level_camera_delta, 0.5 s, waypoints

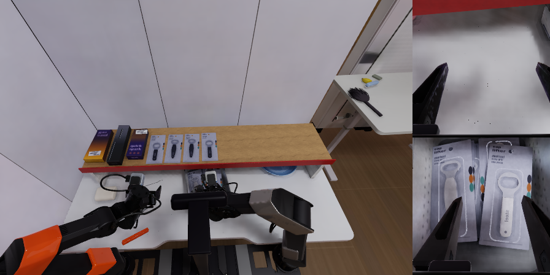R 6 754 362, -11 61 78, 99 1 13, 59. L -239 701 333, 4 58 81, 100 0 -5, 92. Camera 840, -1 77 64, 100 1 0

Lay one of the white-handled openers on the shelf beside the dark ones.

R522553520487522499476 L500500500500500500501
